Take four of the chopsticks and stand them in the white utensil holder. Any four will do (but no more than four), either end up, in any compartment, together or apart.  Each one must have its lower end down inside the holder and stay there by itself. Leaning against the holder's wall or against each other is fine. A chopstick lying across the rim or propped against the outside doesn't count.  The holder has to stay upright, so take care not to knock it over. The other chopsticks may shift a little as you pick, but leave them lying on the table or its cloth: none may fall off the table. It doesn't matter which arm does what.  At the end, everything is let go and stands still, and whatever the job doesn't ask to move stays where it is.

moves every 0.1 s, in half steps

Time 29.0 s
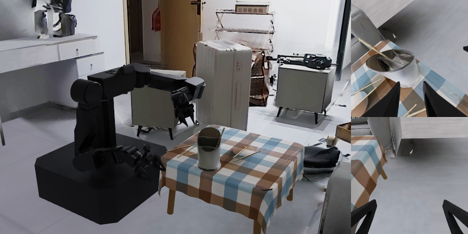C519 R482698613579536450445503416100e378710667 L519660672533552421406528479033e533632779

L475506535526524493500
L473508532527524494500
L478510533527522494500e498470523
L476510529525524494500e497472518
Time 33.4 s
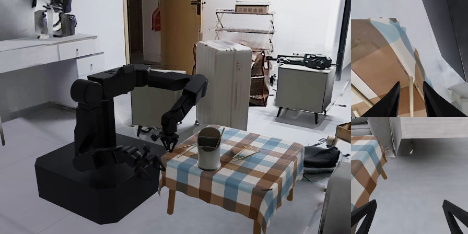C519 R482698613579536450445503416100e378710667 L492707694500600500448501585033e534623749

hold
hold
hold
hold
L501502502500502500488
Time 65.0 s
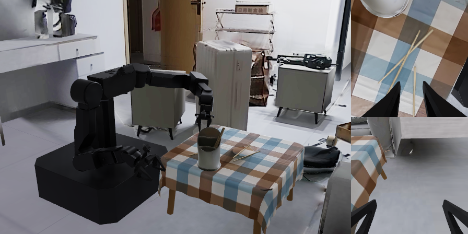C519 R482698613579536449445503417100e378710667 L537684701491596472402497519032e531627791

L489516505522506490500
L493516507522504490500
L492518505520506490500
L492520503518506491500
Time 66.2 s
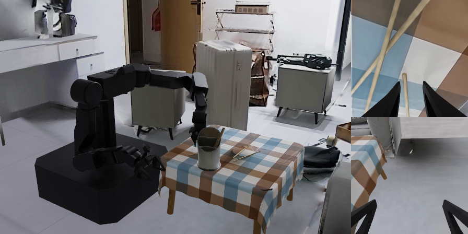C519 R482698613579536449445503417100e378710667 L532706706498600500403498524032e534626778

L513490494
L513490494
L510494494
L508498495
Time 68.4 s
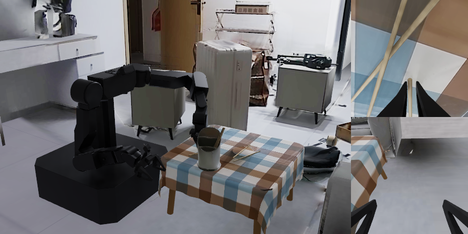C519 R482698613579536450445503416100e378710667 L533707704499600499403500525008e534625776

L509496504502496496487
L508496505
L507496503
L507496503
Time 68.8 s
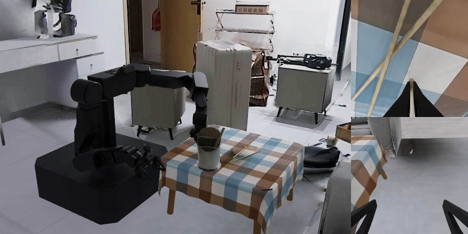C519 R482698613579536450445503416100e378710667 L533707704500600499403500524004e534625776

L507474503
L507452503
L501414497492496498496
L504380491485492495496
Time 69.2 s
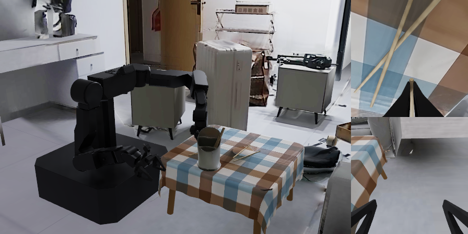C519 R482698613579536450445503416100e378710667 L533699705501600500402501521004e534621778

L505368492474488493496
L499376491469484492496e484442565
L491390494467482493496e481452564
L490398492465484489496
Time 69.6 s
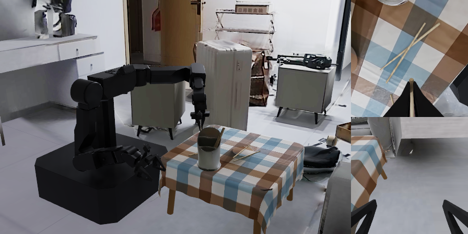C519 R482698613579536450445503416100e378710667 L534679702508598480401510506004e532613788

L485406491466484491496
L486408492467484490496
L484404486466486491496
L484404486466486491496
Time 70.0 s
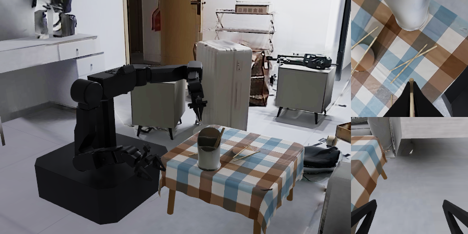C519 R482698613579536450445503416100e378710667 L533663699518590460402515489004e529610795

L486406485465484489496
L483406485465484489496
L482408483467484490496
L483408480466484488496e499502503
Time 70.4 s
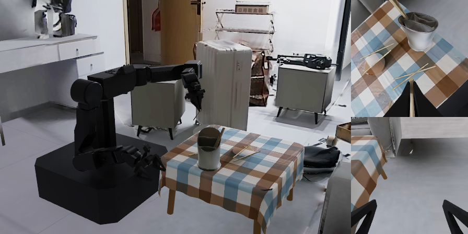C519 R482698613579536450445503416100e378710667 L533647695532577444406517469004e528609797

L480410472466486488496e506506487
L473418465467488490496
L470434460470490490496
L471430459469490492496
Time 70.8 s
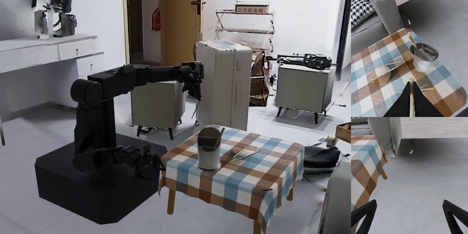C519 R482698613579536450445503416100e378710667 L532632689546560434413514452004e530609791

L477428456467488490496
L480428454469488489496
L481430448470490490496
L489426445468488487496e512486414
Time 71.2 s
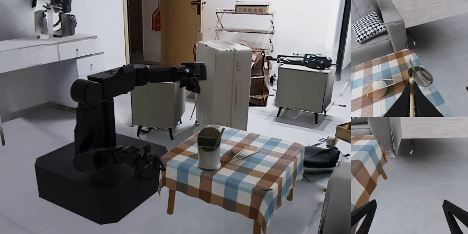C519 R482698613579536450445503416100e378710667 L531618679558539429421506439004e533608777

L500442443472486489496
L506458442475486494496
L522462446476484492496
L529464446477486493496
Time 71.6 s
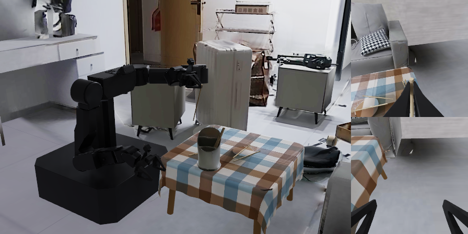C519 R482698613579536450445503416100e378710667 L532609668567521429428498431004e534608761

L542474447481486496496
L549486447485486498496
L553498457488490500496e500560462
L547498465491494501496e500560474
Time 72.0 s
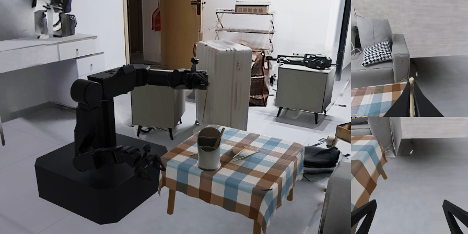C519 R482698613579536450445503416100e378710667 L540605658572509432432494427004e534614752

L539512483495494508496
L532502487498496504496
L525494487
L525502487
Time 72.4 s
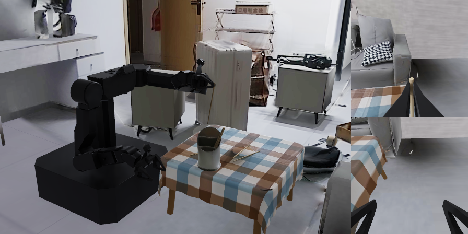C519 R482698613579536450445503416100e378710667 L546605655574508433433492426004e534620750

L515506493
L513502494e498518494
L512502492e498520494
L516504492
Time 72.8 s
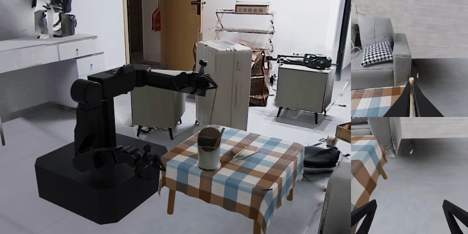C519 R482698613579536450445503416100e378710667 L549606653574509433434492426004e534623749

L513502494
L513498494
L512502492
L511504495
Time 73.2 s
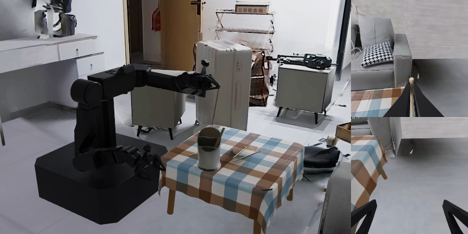C519 R482698613579536450445503416100e378710667 L551606652574509433434492425004e534623749

L506504498
hold
hold
hold
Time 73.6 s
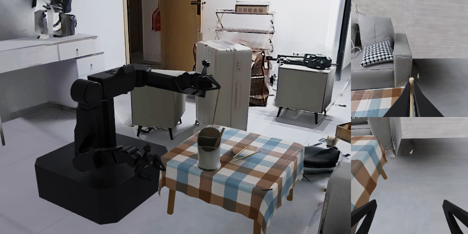C519 R482698613579536450445503416100e378710667 L552606652574509433434491425004e534624749

hold
hold
hold
hold
L499516498
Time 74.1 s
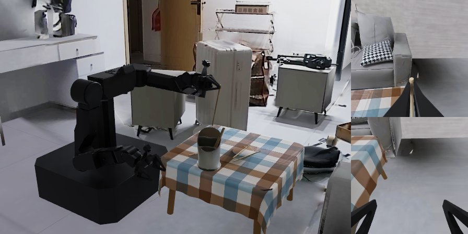C519 R482698613579536450445503416100e378710667 L552606652574509433434491426004e534625749

L498532497
L492558495500498500496
L486568497
L482564495
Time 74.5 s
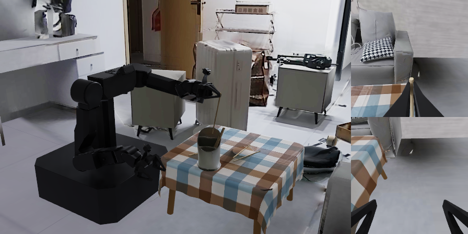C519 R482698613579536450445503416100e378710667 L552618652575510435436490424004e533633749

L482562497
L480560498
L480564498e486560504
L480570498e483564504
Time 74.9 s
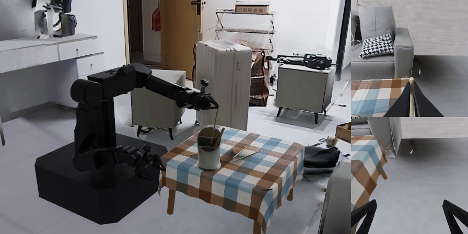C519 R482698613579536450445503416100e378710667 L550631652575510435436491424004e531643749

L482568497
L486548500
L488538500
L490532499
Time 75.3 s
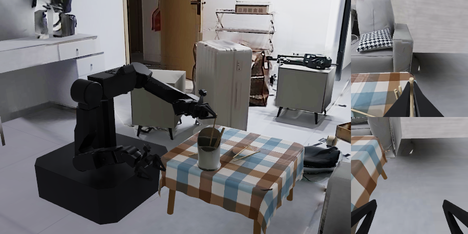C519 R482698613579536450445503416100e378710667 L548642651575510434435490425004e528652750

L490534499
L492520498
L493512500
L494510499
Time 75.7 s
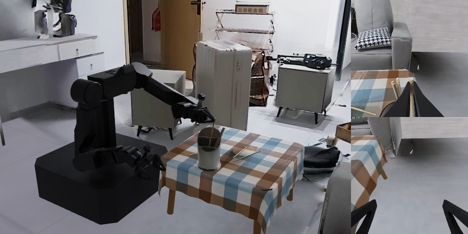C519 R482698613579536450445503416100e378710667 L547647651574510434435490425004e526656750

L494516499
L497514499
L497508499
L498510501
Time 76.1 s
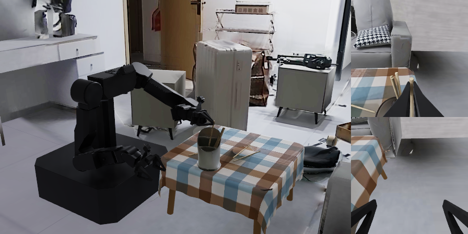C519 R482698613579536450445503416100e378710667 L546650651574510434434490425004e525658751

L497512499
L497510499
hold
L500496500
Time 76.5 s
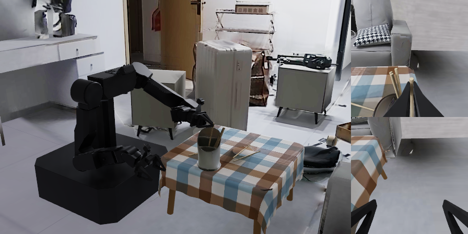C519 R482698613579536450445503416100e378710667 L546652651574510434434490425004e525660751

L500494500
L500494500
L500494500
L500494500
hold
L500496500
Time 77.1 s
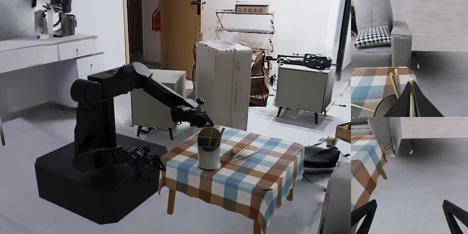C519 R482698613579536450445503416100e378710667 L546652651574509434435490425004e525660751

hold
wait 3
L500498500499500498526
L500498500499500498526
L500500500501500502519
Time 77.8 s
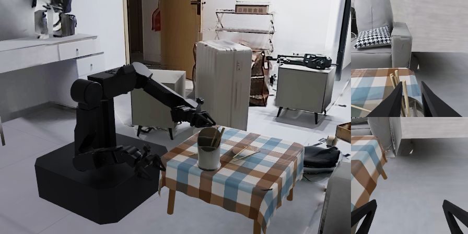C519 R482698613579536450445503416100e378710667 L546651651575508434435490425028e525660751

hold
hold
hold
hold
L493490507
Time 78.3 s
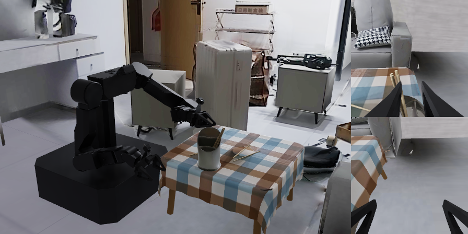C519 R482698613579536450445503416100e378710667 L546652651575509434435490425029e525660751

L484484512
L466466529
L449448542
L446430549496506493500
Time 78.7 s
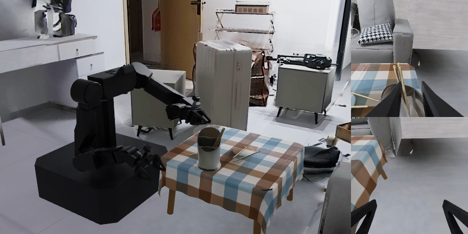C519 R482698613579536450445503416100e378710667 L539649657575512435436489424029e526657751

L447430548496506493500e520454513
L453446542500504496500e514464508
L461460532
L476468525
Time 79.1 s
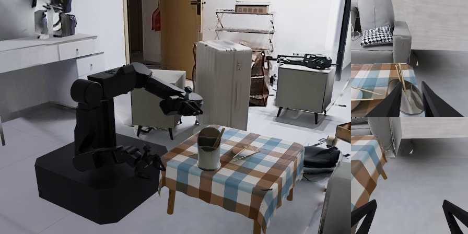C519 R482698613579536450445503416100e378710667 L530641664574511434435489425029e529650751

L487468520498502494500e505488508
L495482515e499508513
L505496511
L504506510
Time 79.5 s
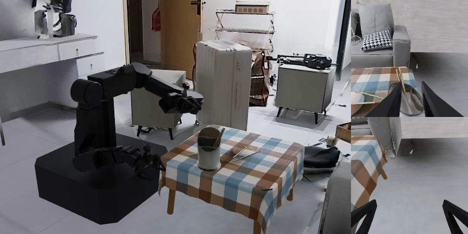C519 R482698613579536450445503416100e378710667 L529636665574509433434491425029e530648751

L503504508
L504504510
L503504508
L504504510
L503504508
L503504508
L503504508
L503504508
L503504508
L503502508
L503500508
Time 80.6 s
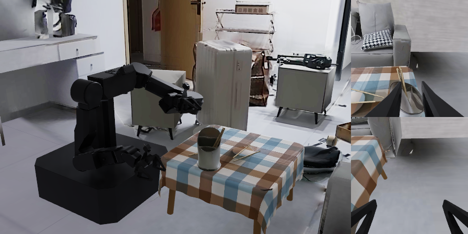C519 R482698613579536450445503416100e378710667 L529637666574509434434491425029e530649752

L502498503
hold
hold
hold
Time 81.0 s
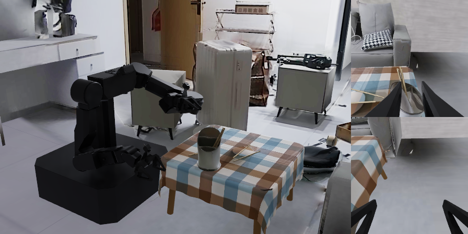C519 R482698613579536450445503416100e378710667 L529637666574509434434491425029e530649752

hold
hold
hold
hold
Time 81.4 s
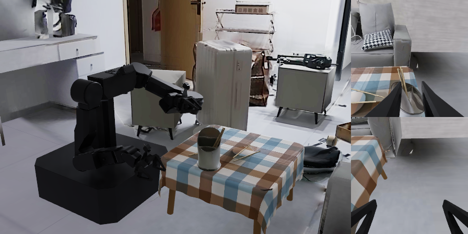C519 R482698613579536450445503416100e378710667 L529637666574509434434491425029e530649752

hold
hold
hold
hold
